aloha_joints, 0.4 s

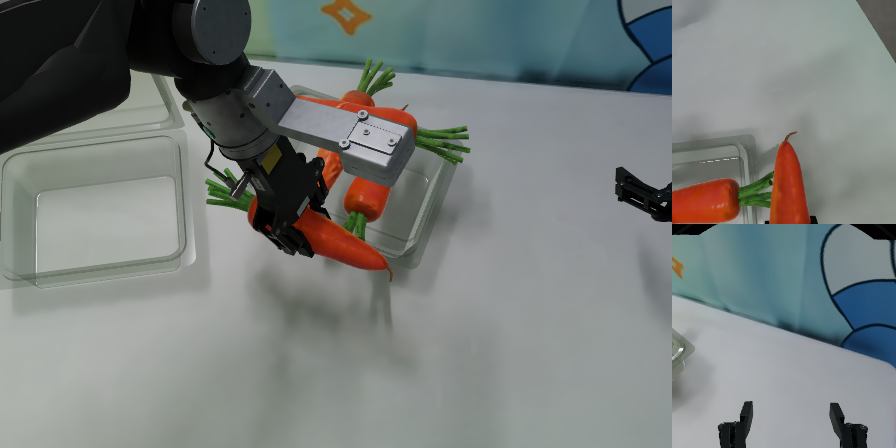R joints -5 14 24 -115 -12 53 51, 465 -313 144, 77 24 -59, 27 -96 -4, 70. L joints -97 30 114 -84 -41 13 -65, 397 38 143, -22 -33 -92, -89 45 6, 32. Camera 107 10 836, 39 1 -92, 1 -100 0
[-1.696, 0.527, 1.998, -1.473, -0.712, 0.235, -1.128, 0.45, -0.094, 0.246, 0.413, -2.007, -0.211, 0.927, 0.888, 1.00]

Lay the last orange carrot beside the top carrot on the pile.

[-1.666, 0.400, 1.917, -1.202, -0.791, 0.202, -1.158, 0.35, -0.094, 0.246, 0.413, -2.007, -0.211, 0.927, 0.888, 1.00]
